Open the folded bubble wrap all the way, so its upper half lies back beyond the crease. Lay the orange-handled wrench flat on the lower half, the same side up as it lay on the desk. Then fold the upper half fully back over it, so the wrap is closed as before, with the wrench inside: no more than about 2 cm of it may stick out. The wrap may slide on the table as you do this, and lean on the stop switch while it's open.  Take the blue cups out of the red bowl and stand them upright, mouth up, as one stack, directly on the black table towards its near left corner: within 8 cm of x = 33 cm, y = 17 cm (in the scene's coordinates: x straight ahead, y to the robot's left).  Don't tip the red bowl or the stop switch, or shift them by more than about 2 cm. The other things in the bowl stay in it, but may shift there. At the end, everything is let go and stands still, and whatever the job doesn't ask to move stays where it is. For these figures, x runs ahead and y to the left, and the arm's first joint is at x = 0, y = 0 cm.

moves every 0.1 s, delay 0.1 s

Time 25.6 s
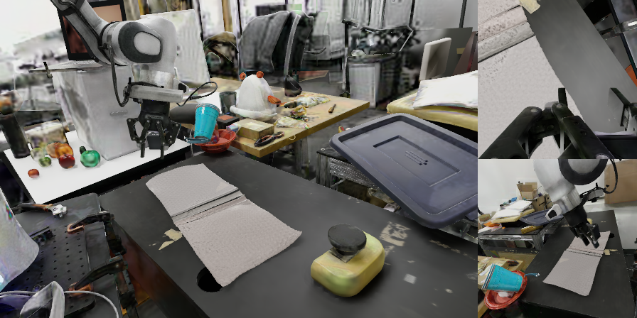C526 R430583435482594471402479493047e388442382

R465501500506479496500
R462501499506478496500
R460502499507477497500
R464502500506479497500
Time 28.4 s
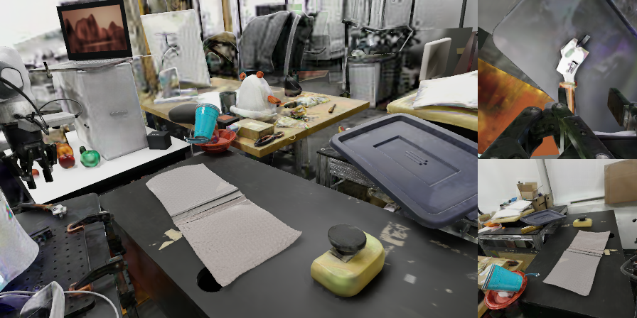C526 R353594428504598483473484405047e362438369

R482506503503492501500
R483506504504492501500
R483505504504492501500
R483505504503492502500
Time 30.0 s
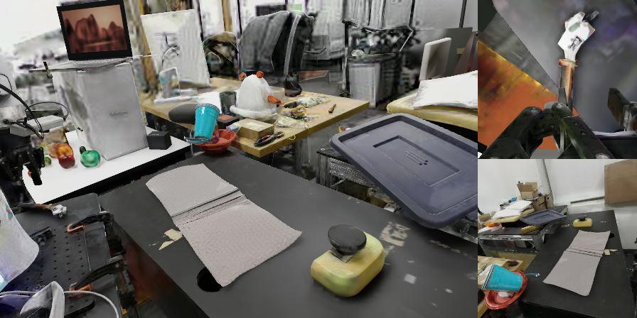C526 R346596429504599486485487402047e362438372

hold
hold
hold
hold
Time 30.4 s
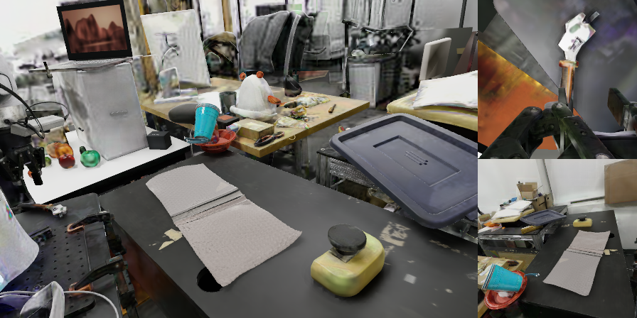C526 R346596429504599486484487402047e362438372

hold
R501513502501501500500
R502523504503502501500
R502527504502503501500
R500500500500500500500
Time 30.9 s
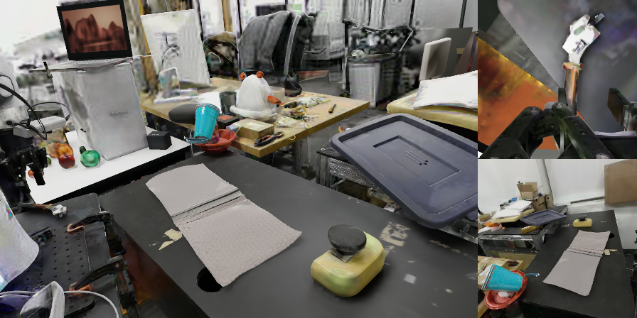C526 R347597430504599488485489402047e362438374

R500500500
R497497498
R498496499
R498496499
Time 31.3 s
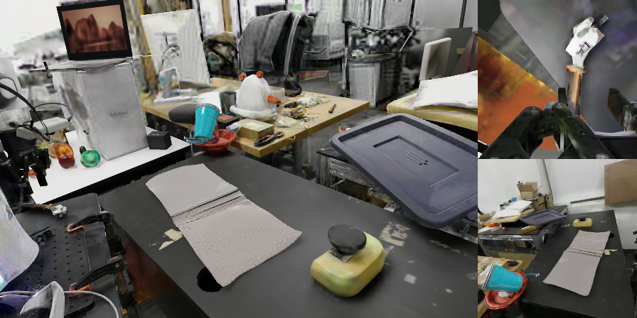C526 R348599430504599489485489402047e362438375

R498496499
R506495504501500497500
R515494509502501495500
R522493513504502494500
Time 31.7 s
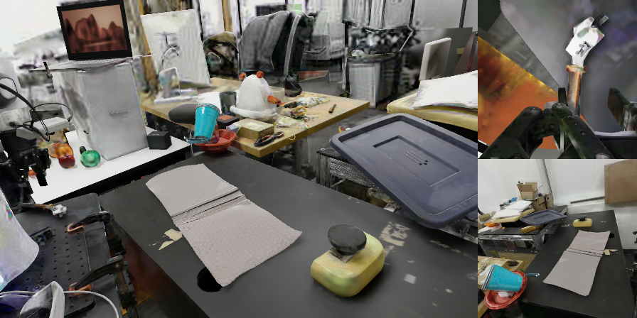C526 R348598431504599489485489402047e362438375

R526493516504503493500
R522494514504503494500
R513501510504503495500
R505506507504502496500
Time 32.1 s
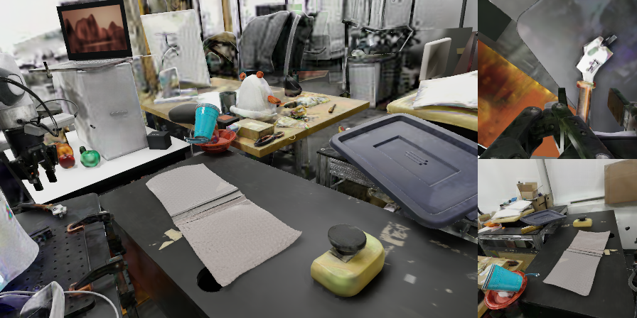C526 R354598434508599491484492402047e363438375

R500509504503502497500
R497510501502503499500
R495511500501503500500
R494511500
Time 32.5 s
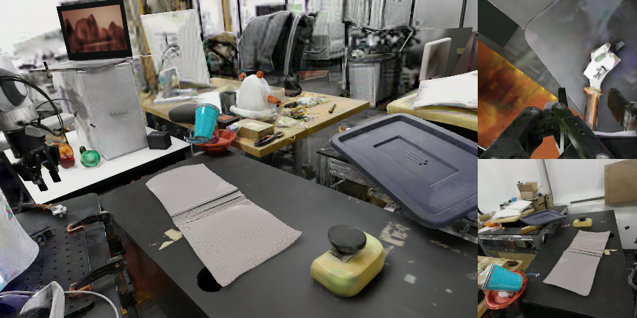C526 R356599435512599494484496401047e364439378

R493511500
R492511501
R493509502
R495506503
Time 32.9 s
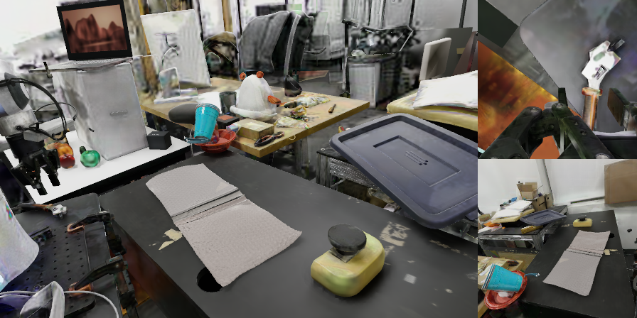C526 R355602433512599494484496401047e366439381

R496504504
R498502505
R498502505
R499502504
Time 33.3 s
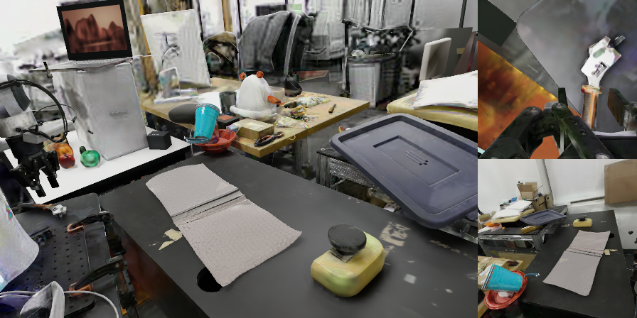C526 R354602433511599494484496401047e368440384

R499502503
R500502502
hold
hold
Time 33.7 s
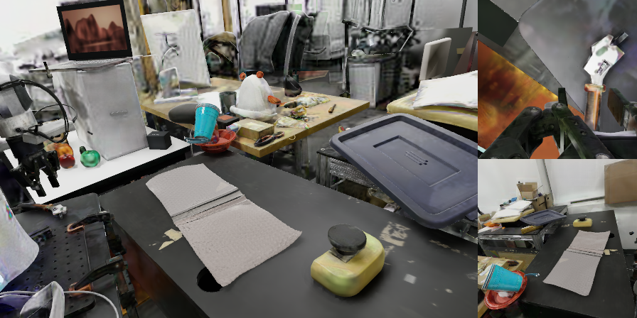C526 R353603434511599494482496402047e368440385

hold
hold
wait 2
R494503496
R487508491501499500500
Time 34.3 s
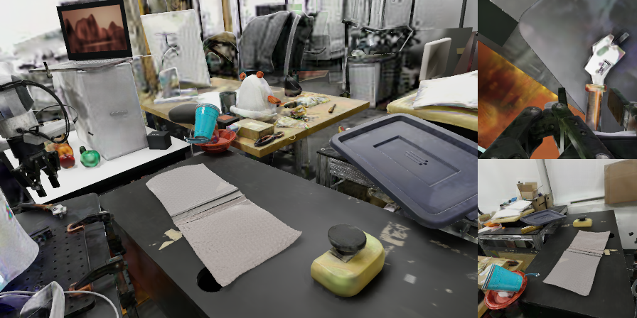C526 R353603434511599494482496402047e369440386

R487508491
R485511490
R486512490
R488511493
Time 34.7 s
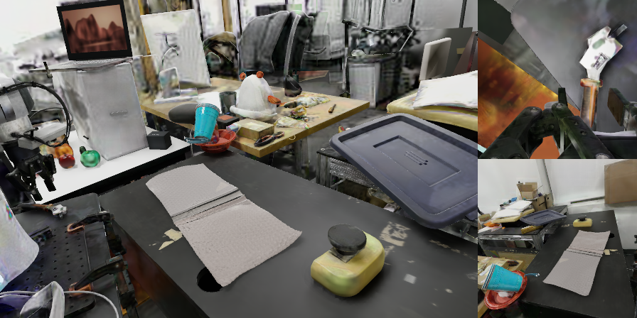C526 R351605432511599495483497402047e370441389

R490512495
R492511498
R493511499500500500500
R494509499
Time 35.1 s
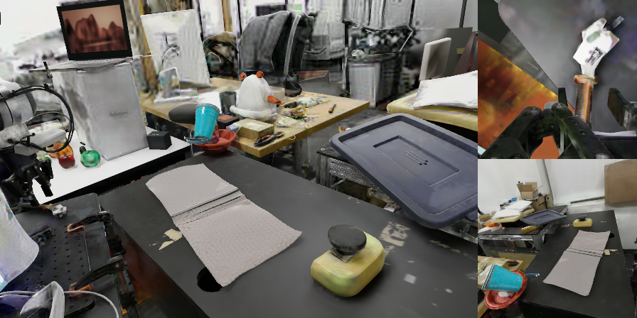C526 R349608430511599495483497402047e372443393

R494509500
R495509501501500501500
R496510501
R497508501
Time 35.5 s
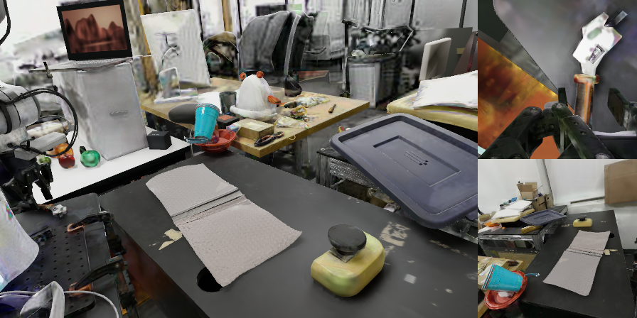C526 R348611430511599496483498402047e373445397

R497506501500500500485
R496503502500499500485
R496501502500499499487
R497500501
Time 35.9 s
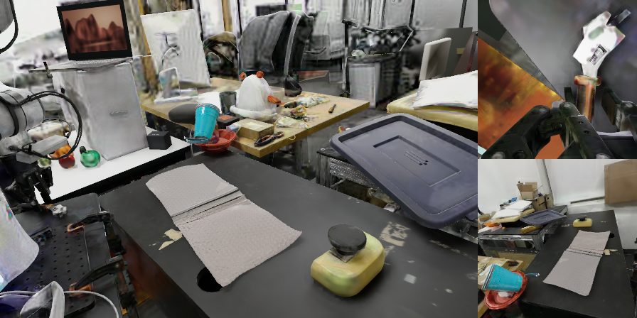C526 R348613430510599496483498402034e374446400

R498499501
hold
hold
hold
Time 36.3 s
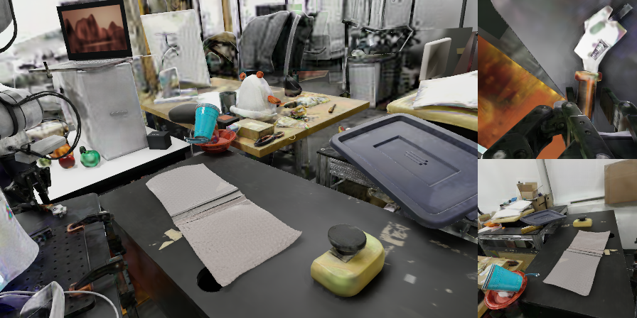C526 R347613430510599496484498401032e374446401

R502500500
R502500500
hold
R501500500500501500484
R501500500500500500484
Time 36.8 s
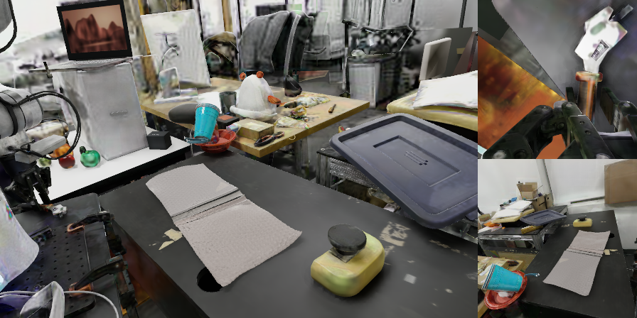C526 R347613430511599496483498401031e374446401

R501500500500500500486
hold
hold
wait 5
R500500500500500500479
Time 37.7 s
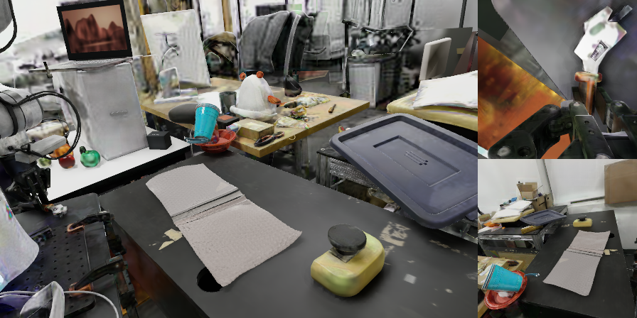C526 R347613431511599496483498401020e374446401

hold
hold
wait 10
R502493500
R504486501499500500490
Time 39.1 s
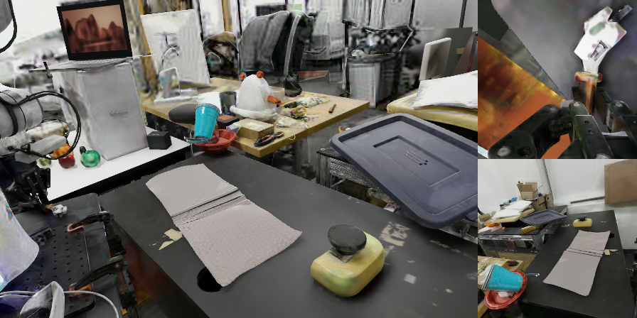C526 R347613431511599496483498402020e374446400

R509480504
R515475507500499499490
R524473509501500498490
R531473511502500498490
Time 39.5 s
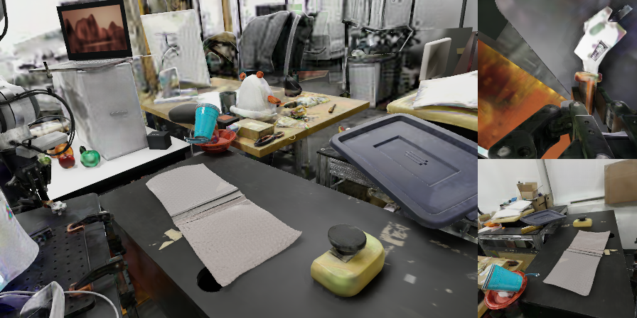C526 R347609432509599493480495402020e373444396

R537471513503501498490
R540470514504501498490
R545470514503505497490
R549471514503508496490
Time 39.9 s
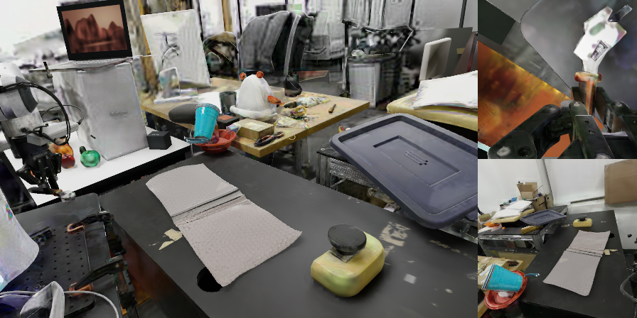C526 R355603437507600493475495403020e370441386

R547473513502509497490
R550477511502514497490
R552480510501518498490
R540485507501514498490
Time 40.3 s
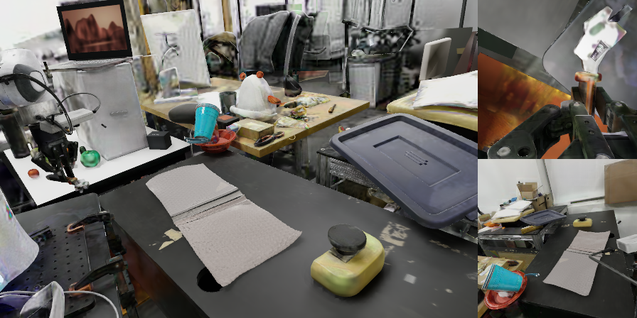C526 R367597441508599494463497407020e367439378

R539487508500516499490
R539488508500519499490
R544488508500523499490
R548488509500526499490
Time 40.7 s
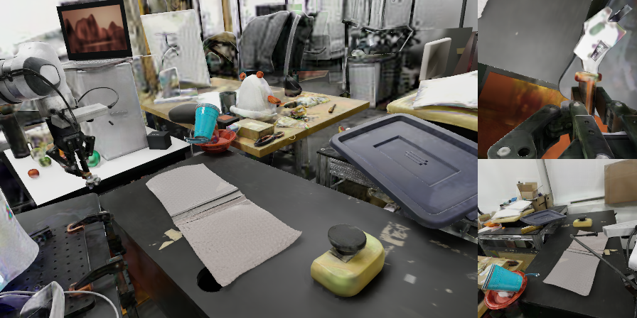C526 R378594442507599492447497415020e368438376

R548488509500528499490
R547488509500528500490
R546489509500528500490
R545491508500528500490
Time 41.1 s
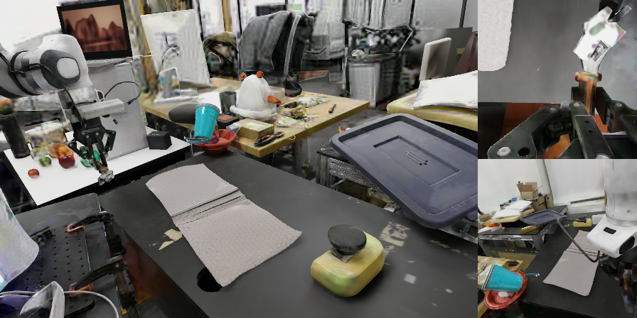C526 R391591444506599491426498433020e371438376

R544494507500529500490
R544496506500529501490
R544498505499529501490
R545499505499528501490
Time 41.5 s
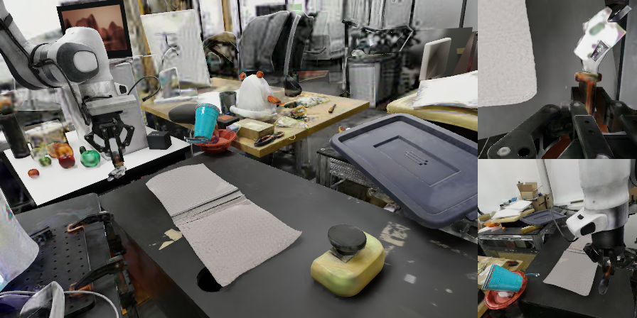C526 R404589446504599491410499456020e374438377

R545501504499528501490
R545502503499528501490
R546504501499528501490
R546505499499528501490
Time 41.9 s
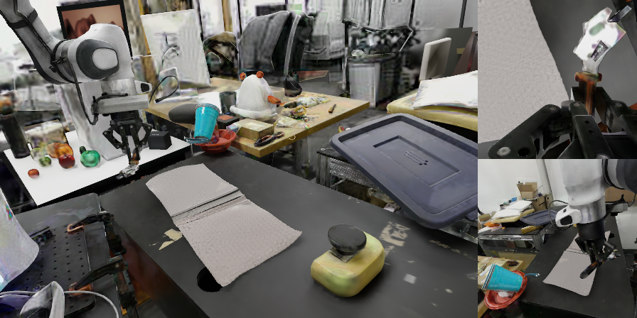C526 R416588446500600490401498483020e380439379

R546506498499528501490
R546507497499528501490
R546509495499528501490
R546510494499528501490
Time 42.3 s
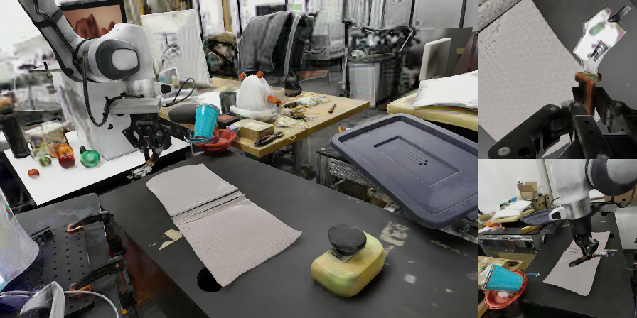C526 R431590445497600491401498514020e387441382

R546512492499529501490
R545512492499529501490
R545513491499529501490
R545513492500528501490
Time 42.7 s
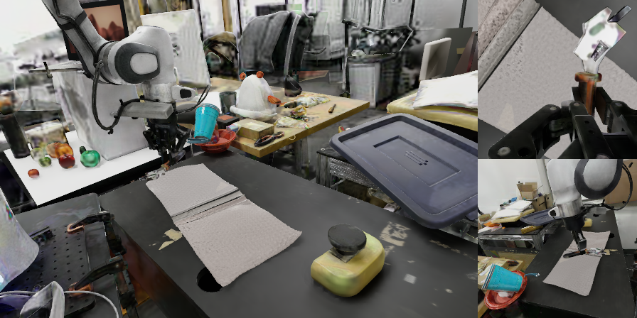C526 R442592442495600492408498538020e393443383

R544516492500528501490
R544518492500528501490
R537527495500526501490
R529534498500522501490
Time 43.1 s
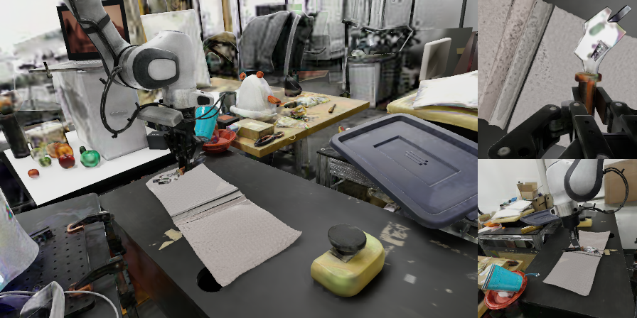C526 R453596439492599493421498562020e400447385

R520530501501515501490
R513531503501510500490
R510527504501507500490
R508523503501506499490
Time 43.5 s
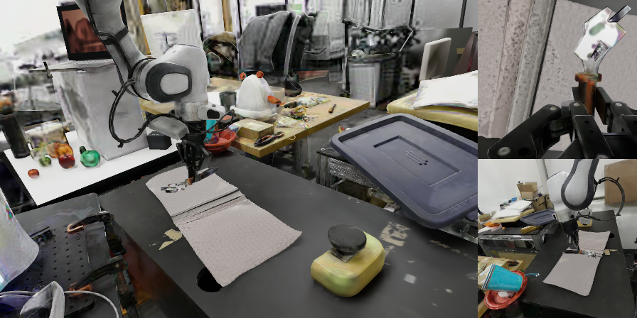C526 R457604438490599493431498572020e407451389

R508520503501504499490
R508518502501503499490
R508515502
R508511502
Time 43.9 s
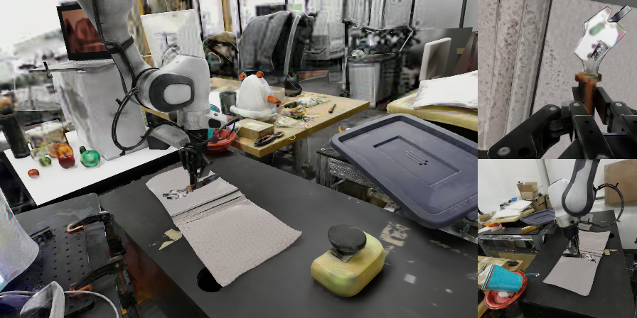C526 R458609438489599494433497574020e410454391

R508510502
R507511501
R507512501
R507513501
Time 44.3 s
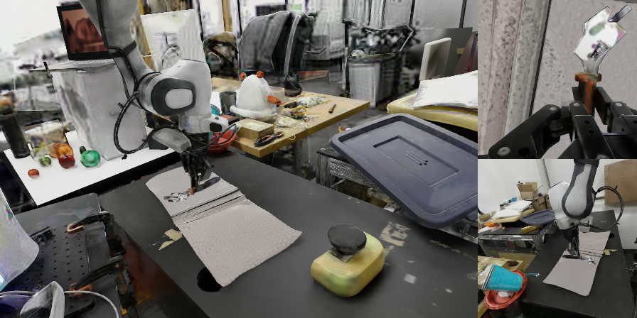C526 R458612438489599494434497575020e412456393

R507510501
R507507501
R507504501
R507503501
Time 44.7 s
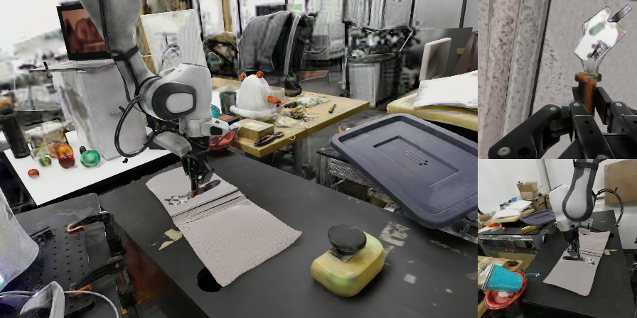C526 R458614438489599494434497575020e413457393

R507502501
R505503500
R504502500
R502502500
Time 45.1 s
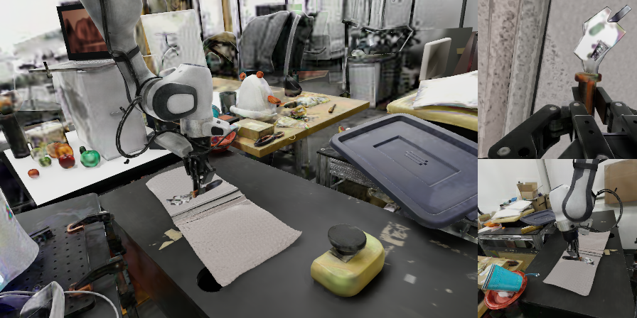C526 R459614439490599495435497576020e414457393

hold
hold
hold
hold
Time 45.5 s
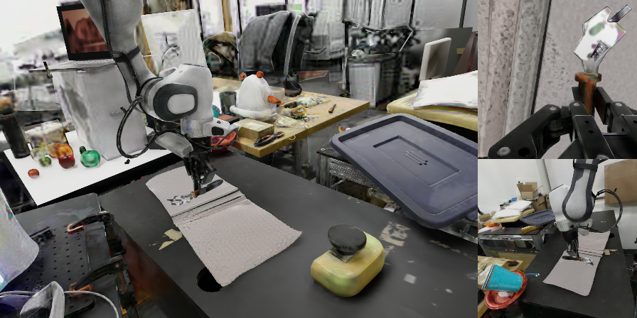C526 R459614439490599495435498576020e414457394

R500501499500500500514
hold
hold
R500501499500500500496
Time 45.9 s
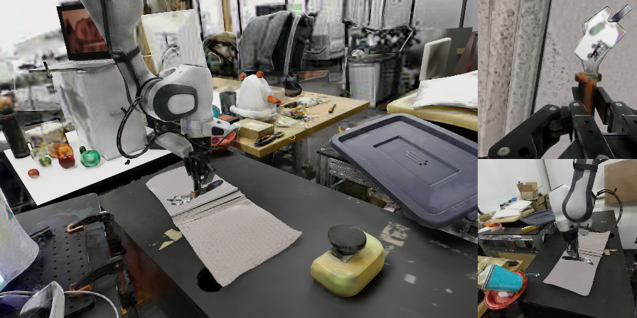C526 R460615439490599495434498575025e414458394

R499500499500500500491
R499499499500500500488
hold
hold
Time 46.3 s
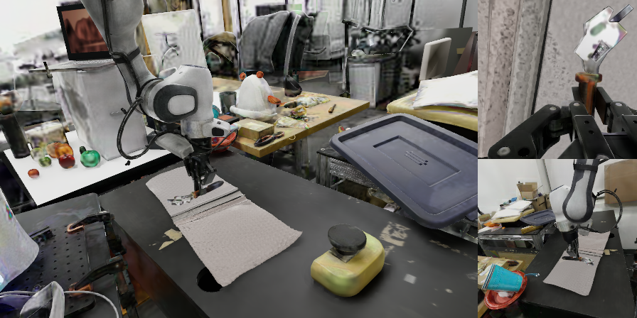C526 R460615439490599495434498575020e414458394

hold
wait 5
R499499499500500500519
R499499499500500500519
R499499500500500500517
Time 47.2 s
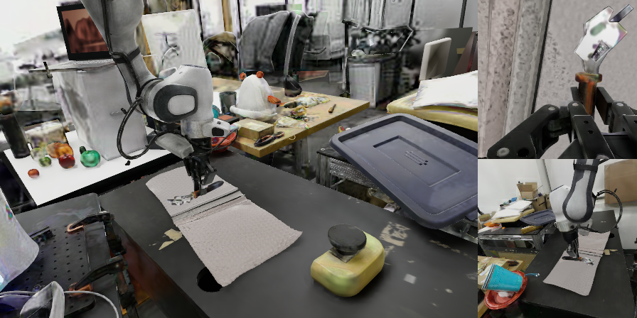C526 R460615439490599495434498575027e414458394

R499499500500500500508
hold
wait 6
R500476496501500501500
R501453493502501501500
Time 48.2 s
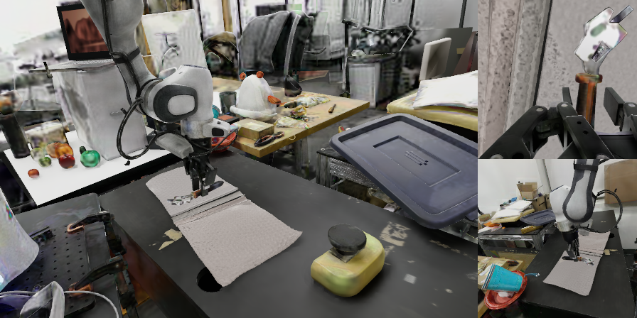C526 R460614438491599495434498575039e413456392

R504445476507503504500
R506444461511504507500
R506458450513504509500
R505473446514503509500
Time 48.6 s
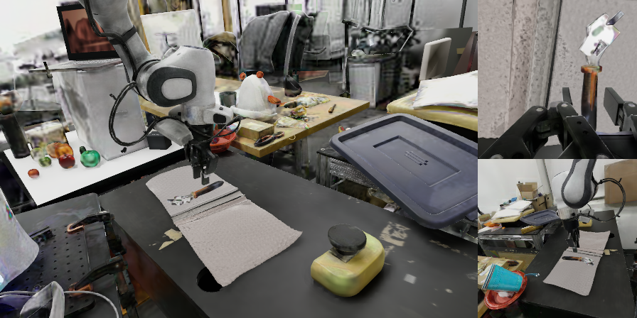C526 R463602433489599502438492578039e409451385

R501485459512502508500
R500490465512501508500
R501491468513501509500
R504490469514501508500
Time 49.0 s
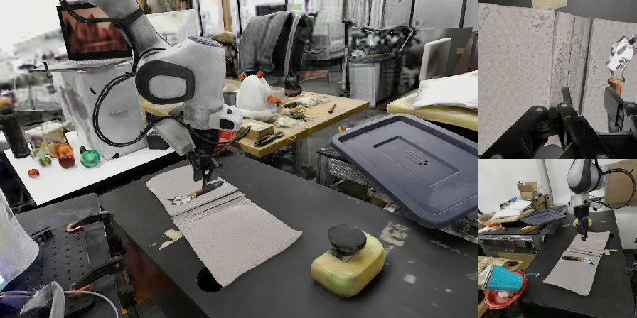C526 R466597417482598513443479580039e405446375

R507489466515502508500
R509488464516503508500
R511487463517503508500
R511489475514502506500
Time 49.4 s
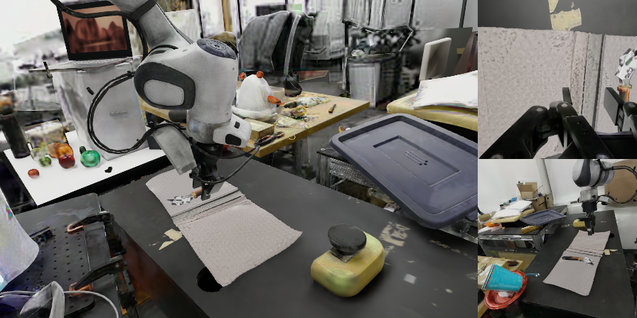C526 R467595404476594524449466579039e406446369

R513490476514502505500
R514491476515502505500
R516492471517503506500
R516495478514502505500
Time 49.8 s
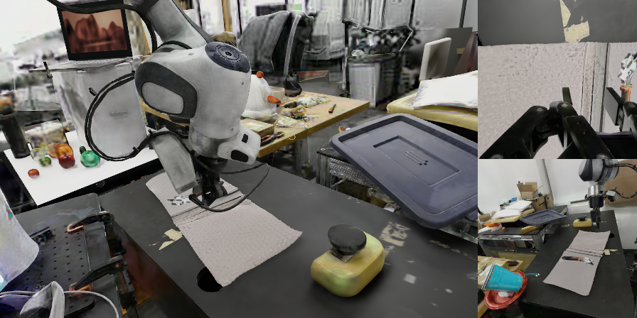C526 R468592393472589535455456577039e406446364

R518499475515502505500
R519502474516502505500
R521503470517503505500
R523506464518504505500
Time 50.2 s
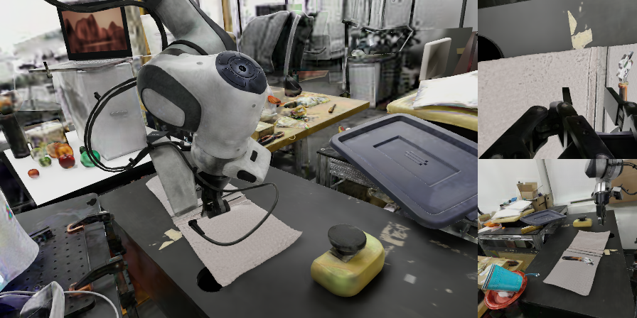C526 R471590381468583546461445574039e410448358

R525508461518504505500
R525509463518504504500
R526513464517504504500
R526516465517503503500
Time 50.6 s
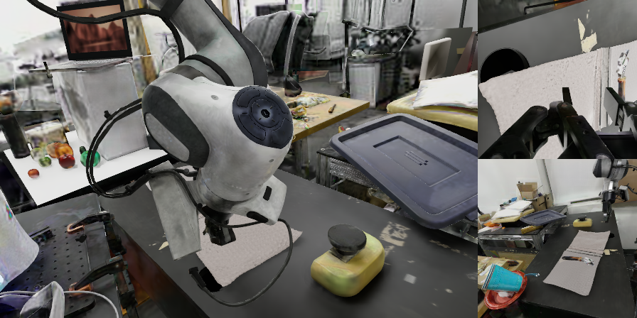C526 R473591369467576556468435569039e416453352

R526517467516503503500
R526519466517503502500
R526520466517503502500
R525519467516503501500
